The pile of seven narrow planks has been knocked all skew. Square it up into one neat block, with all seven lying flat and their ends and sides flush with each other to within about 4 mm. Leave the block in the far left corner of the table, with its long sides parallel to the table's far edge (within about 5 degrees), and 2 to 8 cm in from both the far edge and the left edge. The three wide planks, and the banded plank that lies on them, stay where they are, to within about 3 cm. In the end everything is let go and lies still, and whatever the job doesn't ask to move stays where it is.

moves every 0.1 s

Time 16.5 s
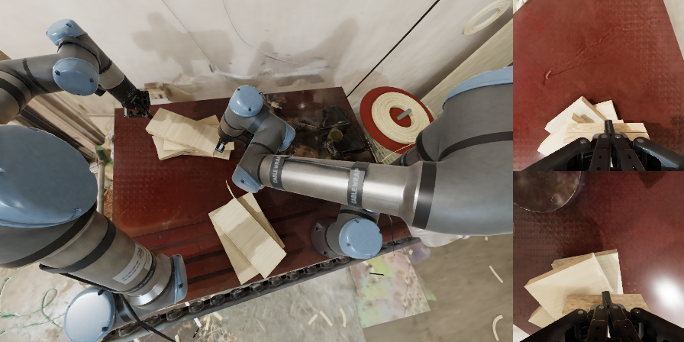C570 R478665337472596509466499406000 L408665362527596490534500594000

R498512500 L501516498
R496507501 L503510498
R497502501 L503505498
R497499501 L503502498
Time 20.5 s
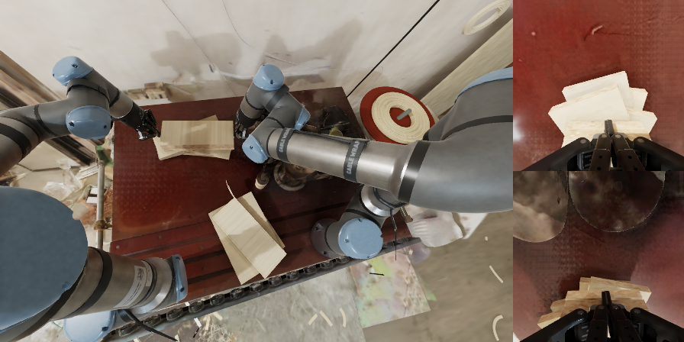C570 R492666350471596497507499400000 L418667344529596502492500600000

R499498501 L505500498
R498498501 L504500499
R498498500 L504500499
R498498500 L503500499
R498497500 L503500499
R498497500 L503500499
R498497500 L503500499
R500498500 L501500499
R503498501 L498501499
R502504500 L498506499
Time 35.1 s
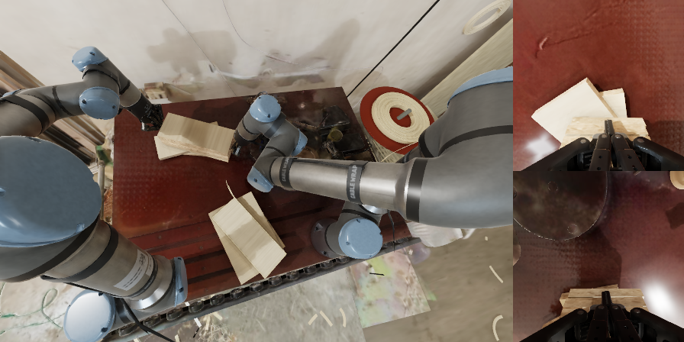C570 R491674338471595507476499403000 L419674355530595493523500597000

R498496497500503501500 L507501502499503499500
R498496497501503501500 L506501502499503499500
R497496498 L506501501
R497496498 L505501500
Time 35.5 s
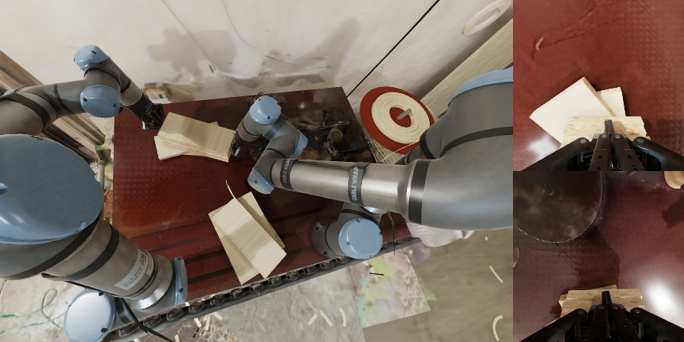C570 R491674337471595507474499404000 L419674356530595492525500597000

R497496499 L505502500
R497495500 L504502499
R497495500 L504502499
R497495501 L504502499
R497496501 L504501499
R497496501 L504501499
R500496500 L501502500
R504497499 L498502500
R503503499500499502500 L497508500
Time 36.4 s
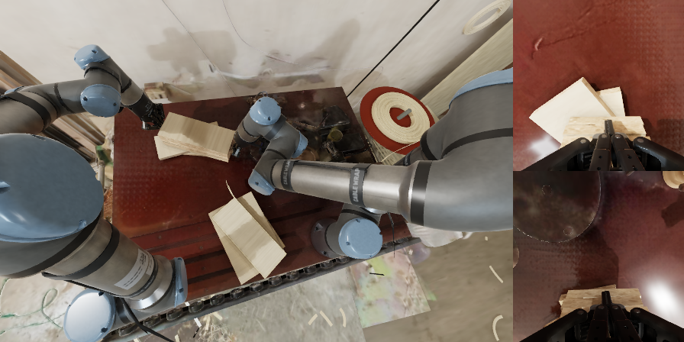C570 R491674337471595508473500404000 L419674356530595492526500597000

R503509500 L497513499
R501516500500498502500 L497517499500499499500
R501522501 L498520499
R500522501 L499520498499498498500
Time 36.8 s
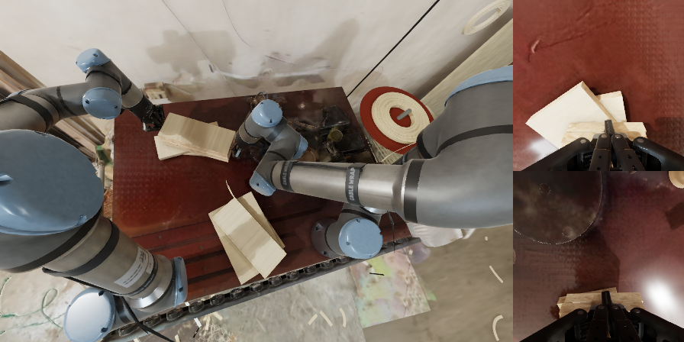C570 R491676337469595508474500403000 L419677356530595492526500597000

R499518501 L500517498
R498514501 L502514498
R497508501 L503509497
R496504501 L505506497
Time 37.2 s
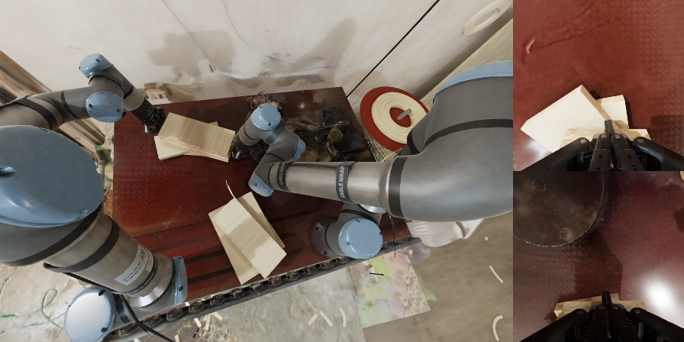C570 R491681337469595508475499403000 L419680356532595492524500597000

R496500501 L504503498
R496497501 L504501498
R496496503500498501500 L502499497500499500500
R495495505500497501500 L501499495500498500500
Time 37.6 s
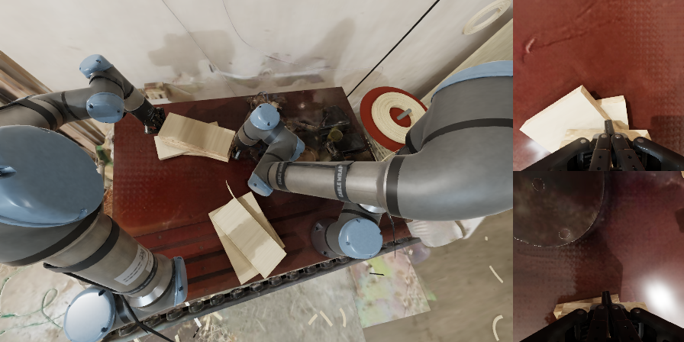C570 R490681337469595507475499403000 L419680356531595492524500597000

R494495510501493502500 L498499492500494500500
R492495514501491502500 L495499489499491499500
R490495518501489502500 L493499487499489499500
R489495520500487501500 L492499486499488499500
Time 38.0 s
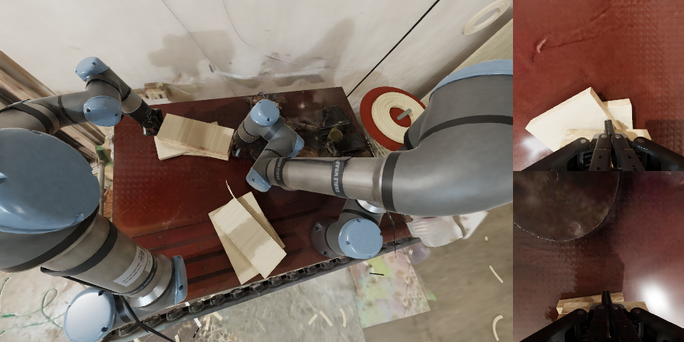C570 R490681340469595506481500402000 L417680354531595494518500598000

R488495521500486501500 L492499485500487499500
R488495521500486501500 L492499485500487499500
R487495521500486501500 L492499485500486499500
R487495521500486502500 L493500485500486499500
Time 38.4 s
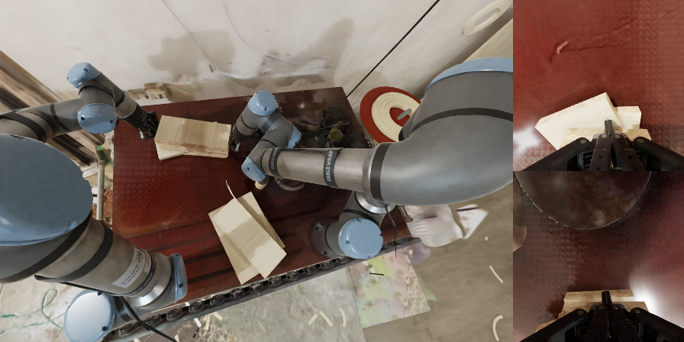C570 R488680345469595502493499400000 L414680350532595497507500600000

R486495521500486502500 L493500485500486499500
R486496521500486502500 L494500485500486499500
R500500500500500500500 L500500500500500500500
L500500500500500500500
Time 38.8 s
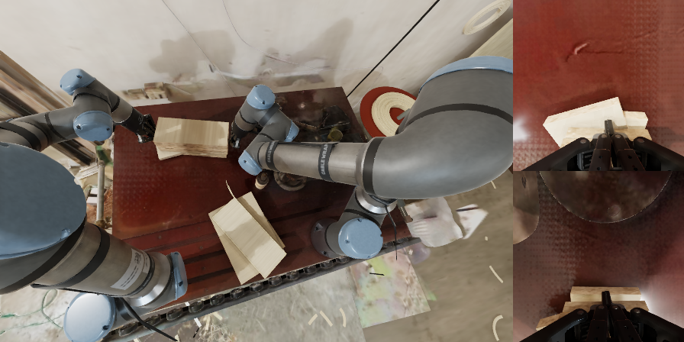C570 R487680348468595500499499400000 L413680348532595501497500600000

R503500496 L501500503
R504500495 L500500502
R504499497
R503499498
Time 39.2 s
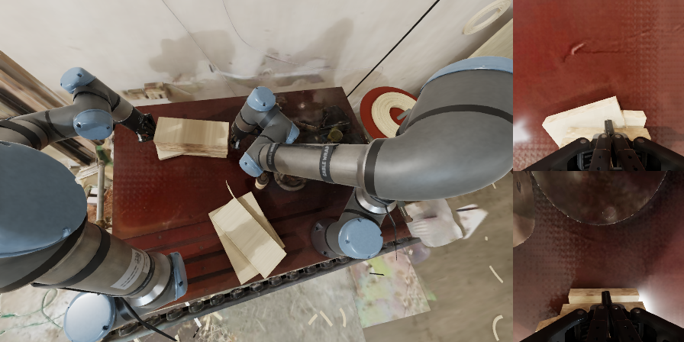C570 R487681347468595500496499400000 L413680348532595500499500600000

R502499499
hold
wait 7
R498502503500498500500 L500501500500501500500
R497504505501496501500 L499503500500502500500
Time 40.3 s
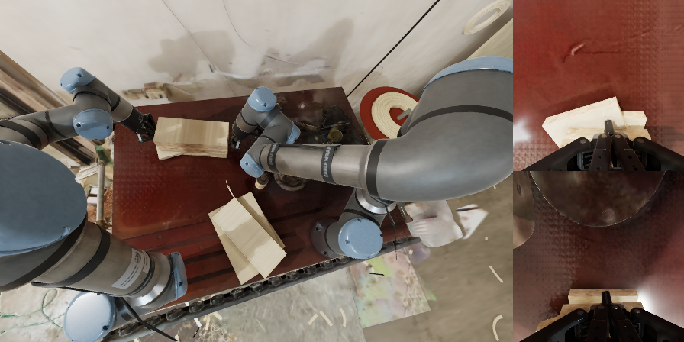C570 R488680346468595501496499400000 L413680348532595500499500600000

R495504505501496501500 L501503500
R494503504500497501500 L503502500
R495501503 L503500500
R496499502 L503499500
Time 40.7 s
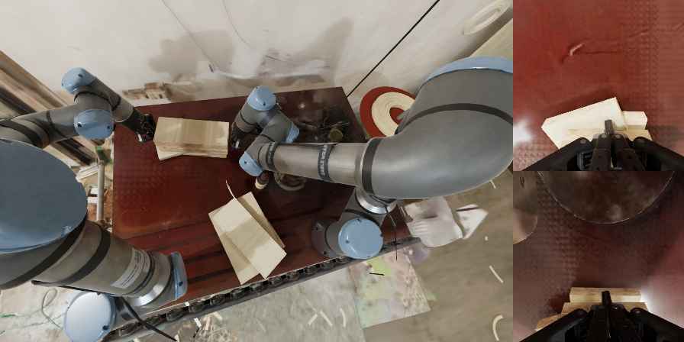C570 R487681347468595500499500400000 L413680348532595499501500600000

R497498503500498500500 L501498498500499500500
R496497505500497500500 L500497497500498500500
R494497508500495500500 L499497495500495499500
R492497510500493500500 L497497492500493499500
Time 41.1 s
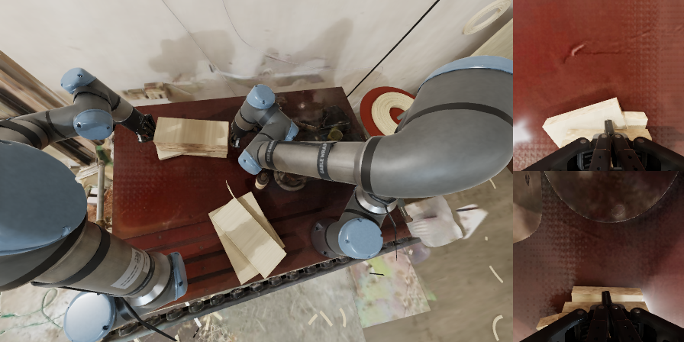C570 R486681348468595500500500400000 L413680348532595500500500600000

R491498512500492500500 L496498491500492499500
R491498513500491500500 L496499491500491500500
R490499514500491501500 L496499490500491500500
R490499514500491501500 L497499490500491500500
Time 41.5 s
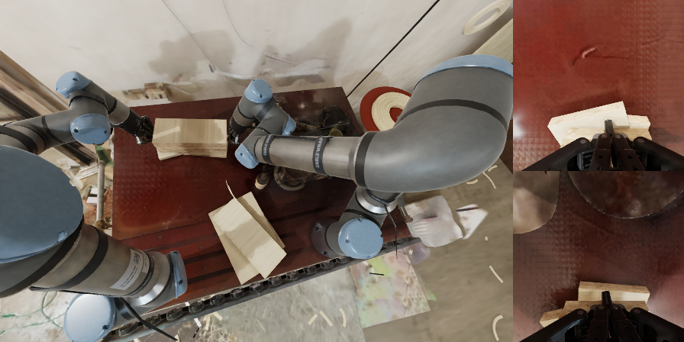C570 R485680351468595497508500400000 L411680346532595502492500600000

R489499514500490501500 L497499490500491500500
R489499514500490501500 L497499490501491500500
R489499514500490500500 L497499490501491500500
R489498513500491500500 L498499490501491499500
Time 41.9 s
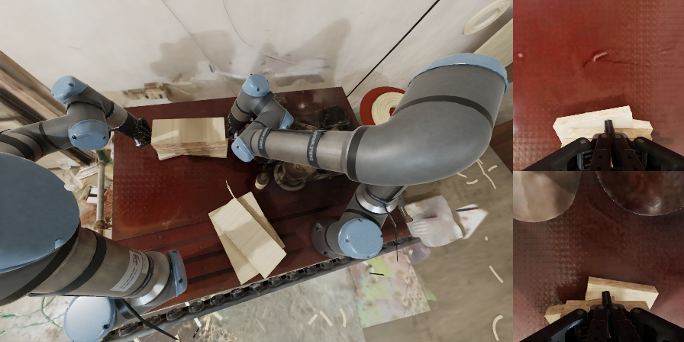C570 R483680355468595495516500401000 L410680343532595505484500599000

R491498510500493500500 L499499492500493499500
R491499510500493500500 L499499493500494499500
R491499509500494501500 L499499493500494499500
R491499508499494501500 L499499494500494500500
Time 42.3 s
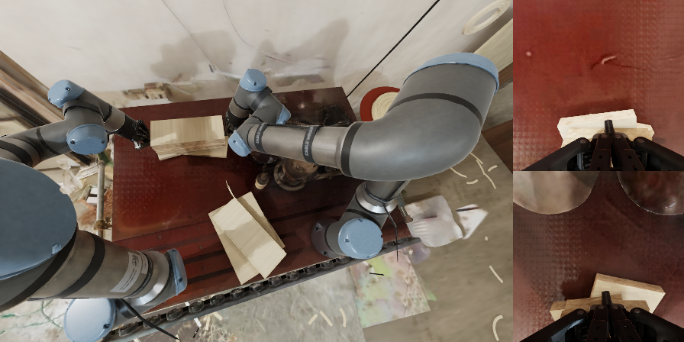C570 R481680357469595493521500402000 L409680342532595507479500598000

R491499508499494501500 L500499494500494500500
R492499507499494501500 L500499494500495500500
R492499507500494501500 L500499494500495500500
R492499506500495500500 L500499495500496500500
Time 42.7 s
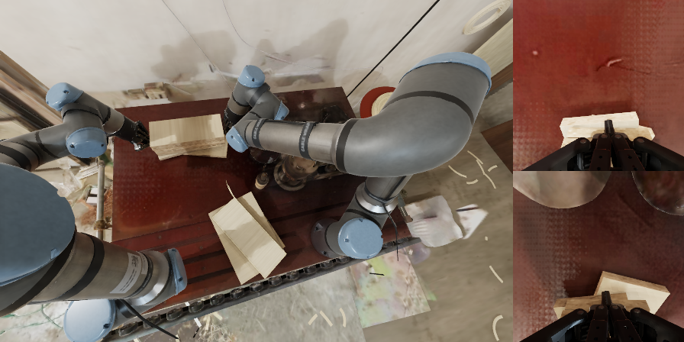C570 R480680359469595492526500403000 L408680341531595508474500597000

R492499506500495500500 L500499495500496499500
R493499505500496500500 L501499496500496499500
R493499505500496500500 L501499496500496499500
R494500504500497501500 L501499496500497500500
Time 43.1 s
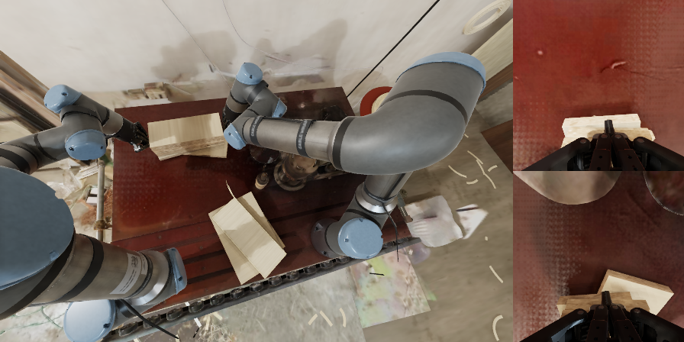C570 R479679361470595491529500404000 L408679340531595509471500596000

R494500504500497501500 L501499497500497500500
R494500503499497501500 L501499497
R495500503 L502500497
R495500502 L502500498500498500500
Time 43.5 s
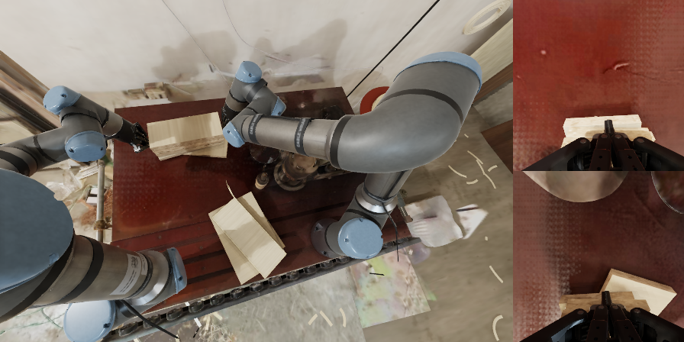C570 R478679362470595490531500405000 L408679339531595510469500595000

R495500502500497500500 L502500498
R495499502 L502500497500497499500
R494499502 L501500497
R494499503500497501500 L501499497
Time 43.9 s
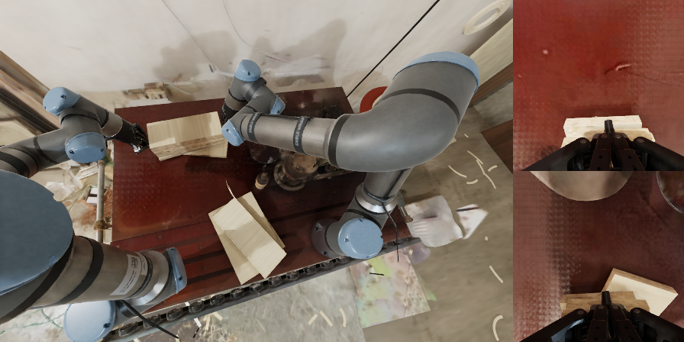C570 R477679362470595490532500405000 L407679339530595510468500595000

R494499503 L501499497500498499500
R494500503 L502499497501498500500
R495500502499497501500 L502499498501498500500
R495500502 L502499498
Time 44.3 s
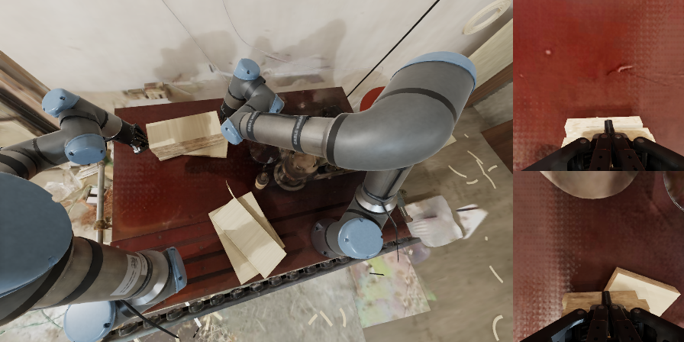C570 R477679363470595489534500406000 L407679338530595511466500594000

R496500501 L502499499
R496500500 L502499499
R497500500 L502499499
R497500499 L502499499
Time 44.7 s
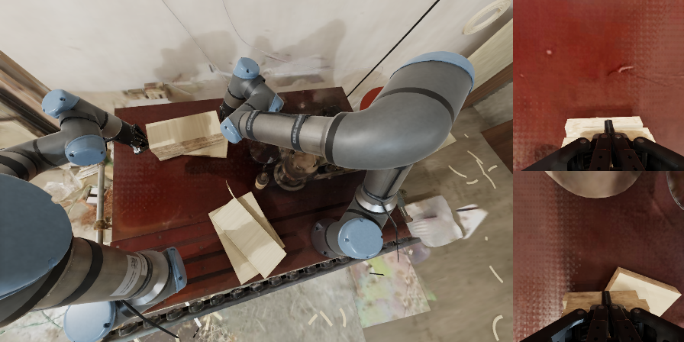C570 R476679364470595489535500406000 L407679338530595511465500594000

R497500499 L502499499
R497500499 L502499500
R497500499 L502499500
R497500499 L502499500
R499501500 L500500499
R502501501 L498501498
R501505499499501502500 L498505500501501498500
R501509498499502504500 L499509501501502496500
R499508497499502503500 L501508502501502496500
R497507496499502502500 L504506502501501497500
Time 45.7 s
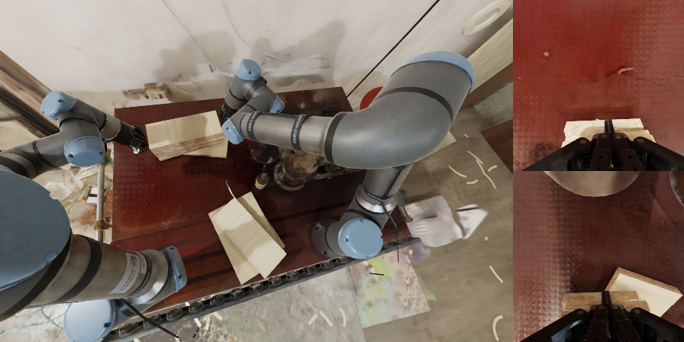C570 R476680363467594488534500406000 L407681338533594512466500594000

R497503497 L503502502
R497500497 L503498501
R496499500499498501500 L503497499500498499500
R494498502499496501500 L503496497500496499500
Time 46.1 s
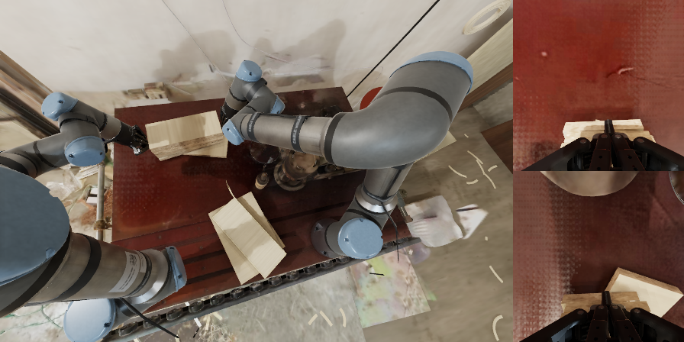C570 R476681363467594488534500406000 L407681338533594512466500594000

R493497505499494501500 L503495495500495499500
R491496507499493501500 L504495493500494499500
R492497506500494501500 L503496495500495499500
R494497504500496501500 L503497496501496500500
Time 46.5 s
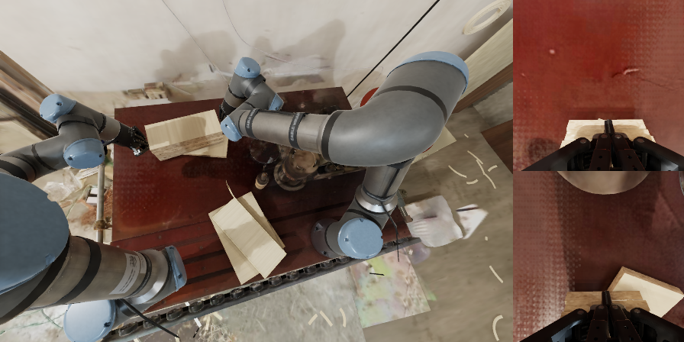C570 R475680365467594486538500407000 L407680337533594513462500593000

R495498502 L503498498
R496499500 L503498499
R499499501 L500499498
R502500502 L497499498
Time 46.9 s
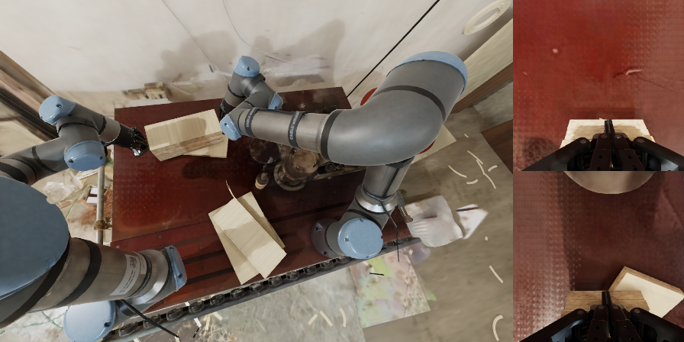C570 R475680365467594486539500408000 L407680336532594514461500592000

R502505501 L497505498500500499500
R502509501 L498512499500501498500
R502514500499500501500 L498518499
R502517499 L500520499
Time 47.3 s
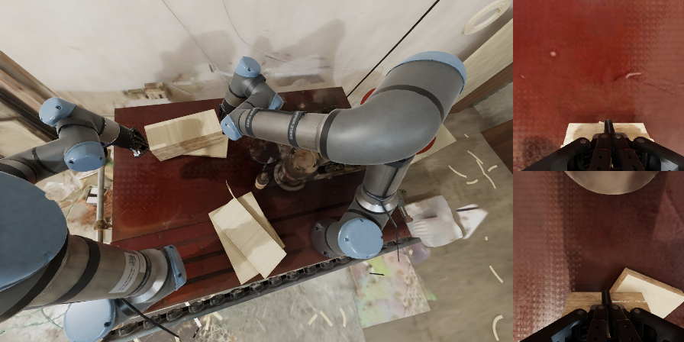C570 R475681366467593486539500408000 L407681336533593514461500592000

R500515499 L501517500
R499513499 L503513500
R497509498 L504508501
R496505498 L506505501
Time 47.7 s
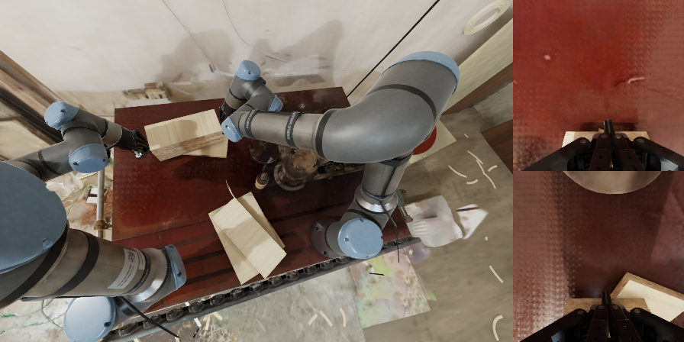C570 R475684365466593486539500408000 L407685336534593514461500592000

R496503498 L505502501
R497501498 L504500500
R499499496500502501500 L503498501501502499500
R500499494500503501500 L504497503501503499500
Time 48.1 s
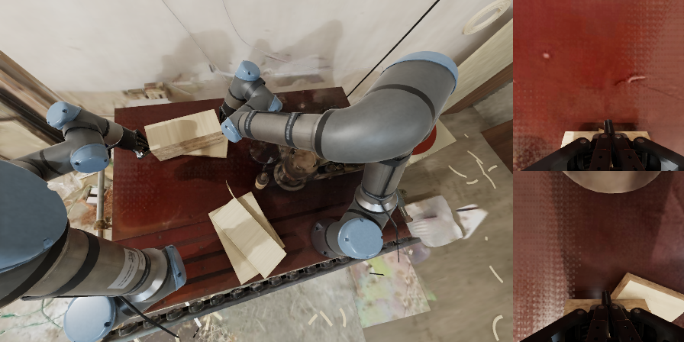C570 R475684365466593486539500408000 L407686337534593514461500592000

R503499491500505501500 L504497505501506499500
R505498488500507501500 L504497507500507499500
R506498486500508500500 L504498509500509499500
R506498485500509500500 L504498510500509500500
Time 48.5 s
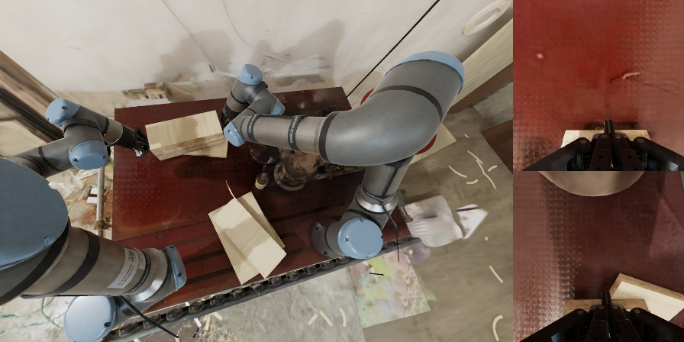C570 R476684363465593487534500406000 L407685338535593513465500594000

R506498485500509500500 L504499510500510500500
R506498485500509501500 L505499510500510500500
R506498485500510501500 L505499511500510500500
R506498485500510501500 L506499511500510499500
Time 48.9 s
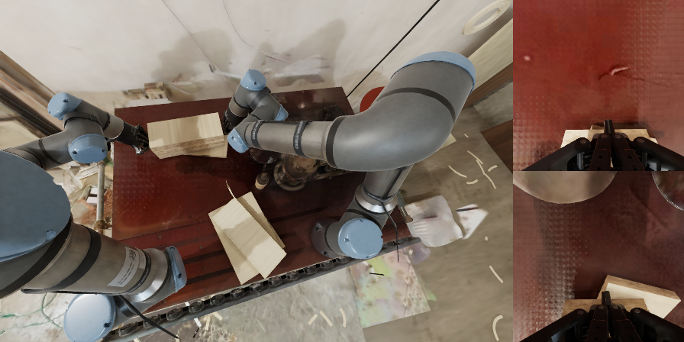C570 R478684360465593490527500404000 L407685340536593510473500596000

R506498485500510501500 L506499511500510499500
R506499484499509501500 L506499511500510499500
R505498484500509501500 L506499510500510499500
R505498484500509501500 L507499510500511500500
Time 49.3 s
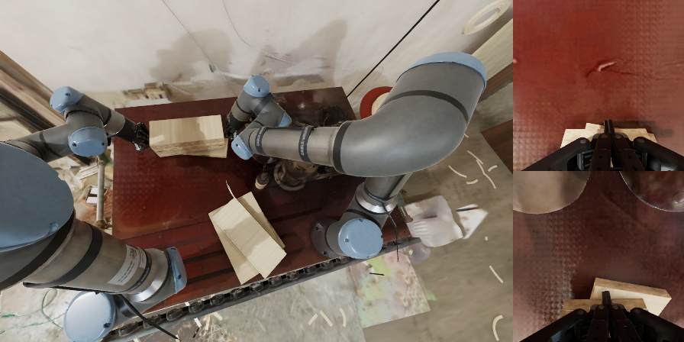C570 R481684357464593493518500402000 L408685343537593507481500598000

R505498485500509500500 L507499510500511500500
R504498485500509500500 L507499510500510500500
R503499488500507500500 L506499508500508500500
R502499489500507501500 L506500508500507499500
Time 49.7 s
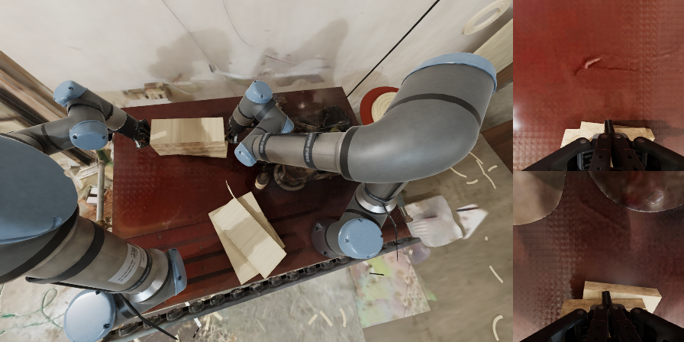C570 R482684353464593496510500401000 L409684345537593504490500599000

R502499490500507501500 L506500507500507499500
R502499490500506501500 L506500507500507499500
R501499490500506501500 L507500506500506499500
R501498491500505501500 L506500506500506500500
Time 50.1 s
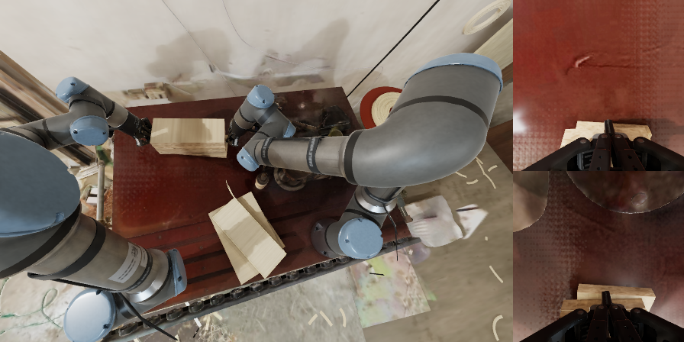C570 R483684351463593498505500400000 L410684347537593502495500600000

R501498491500505500500 L506499505500506500500
R501498492500505500500 L506499505500505500500
R500498493500504500500 L506500505500505500500
R500498493500504501500 L506500504500505499500
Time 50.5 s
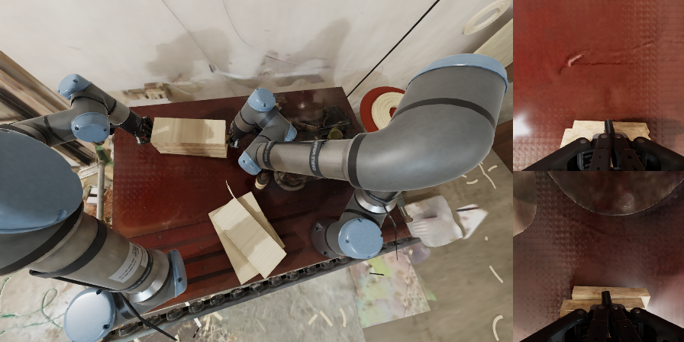C570 R484684349463593500501500400000 L410684348537593501499500600000

R500499494500503501500 L506500504500504499500
R499499494500503501500 L506500503500504499500
R499499495 L505500503500503499500
R499499495500503500500 L505500503500503500500
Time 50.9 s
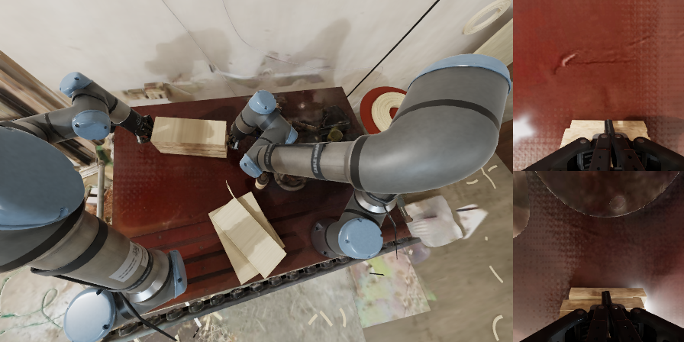C570 R485684348463593501497500400000 L411684349537593499502500600000

R499499496 L505500502
R499499496 L505500502500503500500
R499498496500502501500 L505500502500503500500
R499498495 L505500502499503499500
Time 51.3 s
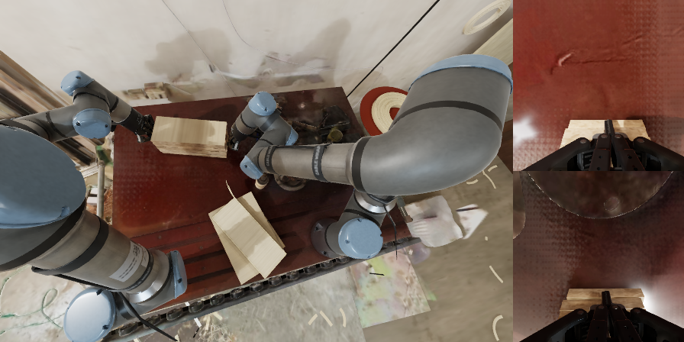C570 R485684347463593501495500400000 L411684350537593499504500600000

R499498495500503501500 L505500502499503499500
R499498495 L505500502499503499500
R499499496 L505500502500503499500
R499499496500503501500 L505500502500503500500
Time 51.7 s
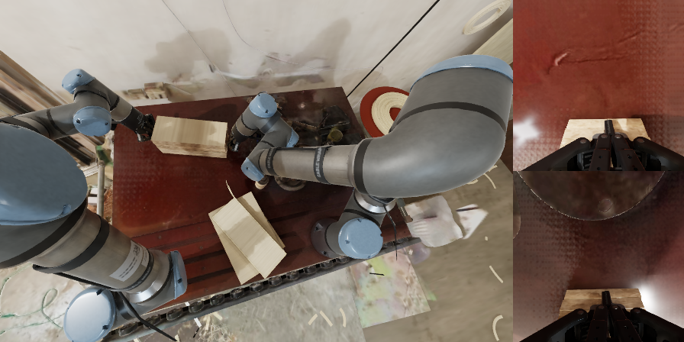C570 R485684346463593502493500400000 L411684351537593498507500600000

R499499496 L505500502
R499499497 L505500501
R498499498 L504500501
R498499499 L504500500
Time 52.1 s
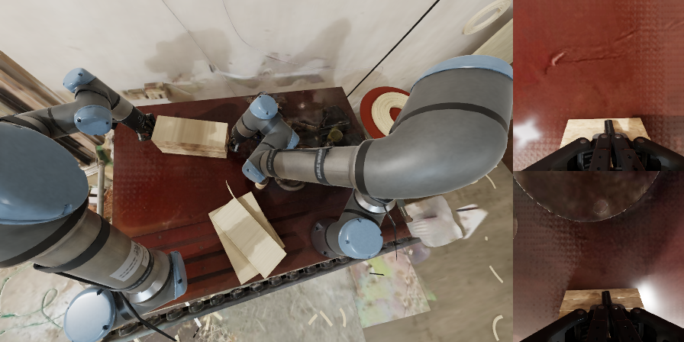C570 R485684345463593503491500400000 L412684351537593497508500600000

R498499499 L504501500
R498499499 L504501500
R498499499 L504501500
R498499499 L504500500
R498499499 L504500499
R501499499 L501501499
R504500499 L497502500
R503506500500498500500 L498507497500499500500
R503512501500496499500 L497513494500497500500
R502516502500496499500 L498515493500496500500
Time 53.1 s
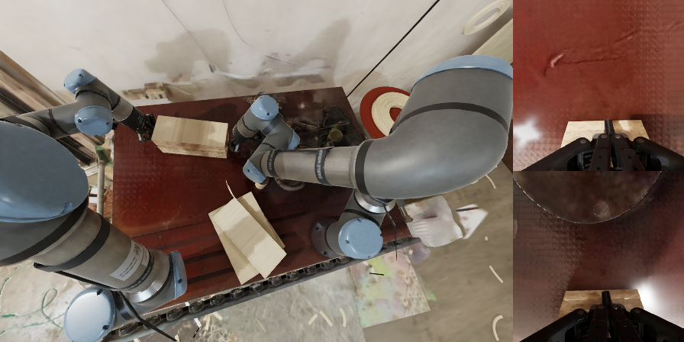C570 R486684345463593503493500400000 L411685351537593497508500600000

R500516502500497499500 L500514493500497500500
R498513502 L502512495
R496509502 L503508497
R495505501 L505505498
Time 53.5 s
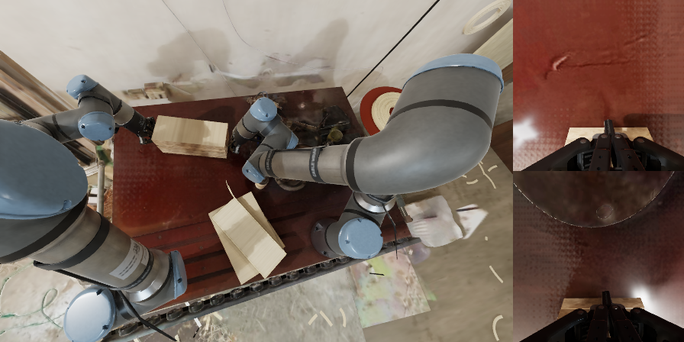C570 R486688345463593502494500400000 L412688350537593498506500600000

R493503502 L502503499
R492502504500499500500 L500502500
R490501506500498500500 L496501501499499500500
R488501508 L493501503499498500500
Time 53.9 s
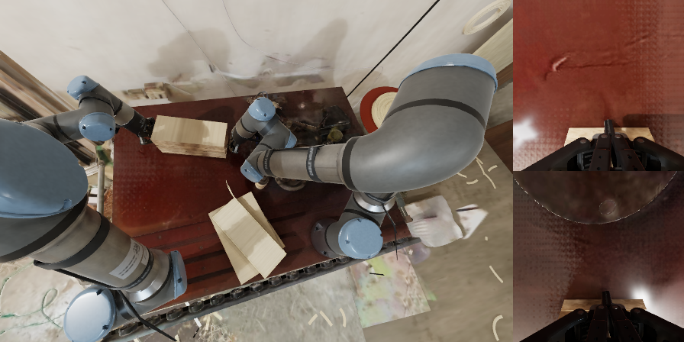C570 R485688346464593502495500400000 L411688350537593498505500600000

R486500510500497500500 L491501504
R484499511 L489501504500497500500
R484499511 L489500504
R483499511500497500500 L488500504
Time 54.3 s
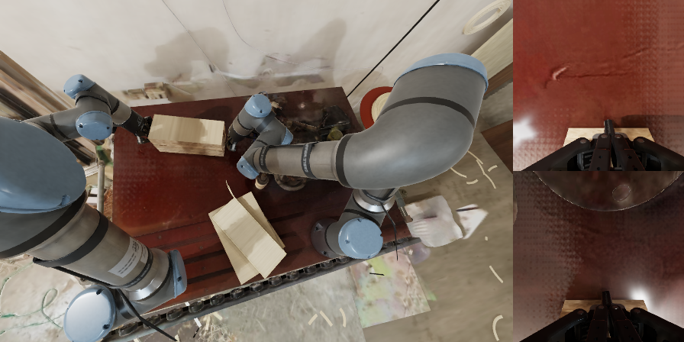C570 R482688349464593501497500400000 L408688351536593499503500600000

R483499511500497500500 L488500505500497500500
R483499511500497501500 L488500505
R483499511500497501500 L488500505
R483499511500497501500 L488500505500497499500
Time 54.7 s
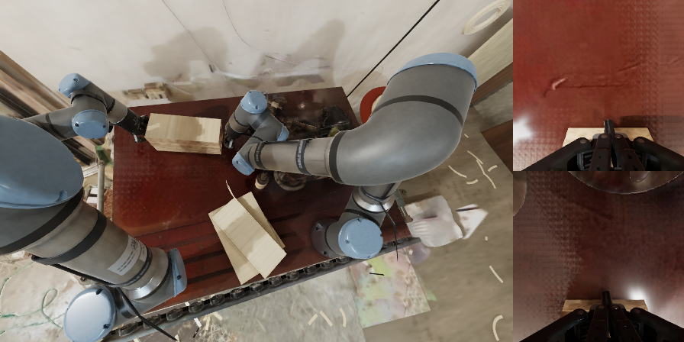C570 R479688351464593501499500400000 L405688352536593500501500600000

R483500511500497501500 L488500505
R483500511500497500500 L489500505
R483500511 L489500505500497499500
R484500511500497500500 L489500505
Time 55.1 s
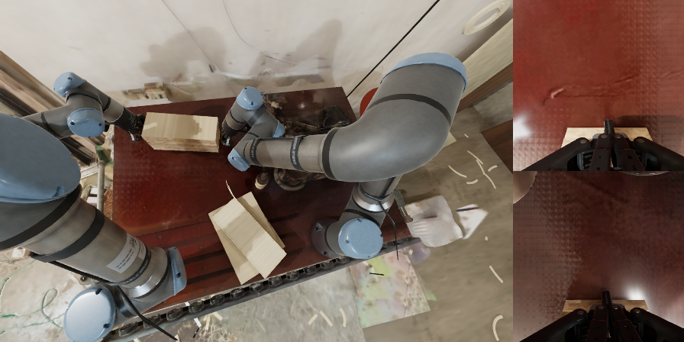C570 R475688354464593500501500400000 L401688353536593501499500600000

R483499512 L489500505
R483499512500497501500 L489500505500497500500
R483499511500497501500 L489500505
R483499511500497501500 L488501505
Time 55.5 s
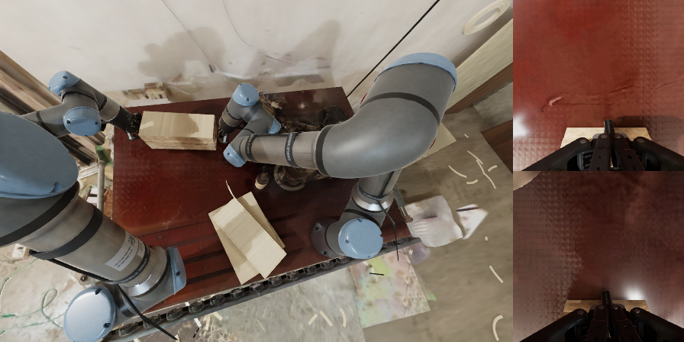C570 R472688357464593499503500400000 L398688355536593502497500600000

R483499511500497501500 L488501505499498500500
R483499511500497501500 L488501505499498500500
R483499511 L489500504499497499500
R483500511499497500500 L489500504
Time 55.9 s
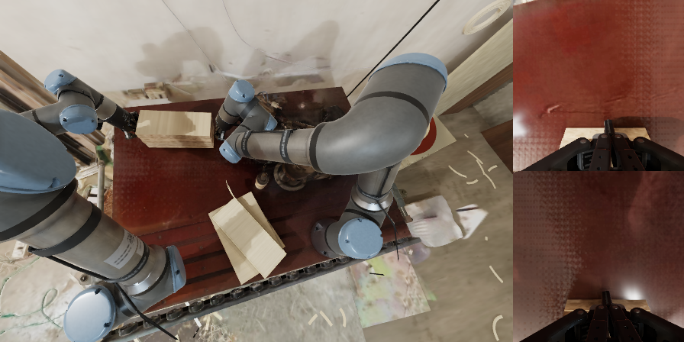C570 R469688359464593499505500400000 L395688356536593502496500600000

R483500511 L489500505
R483500511499497500500 L489500505500497499500
R483500511500497501500 L489500505
R483499511500497501500 L489500505
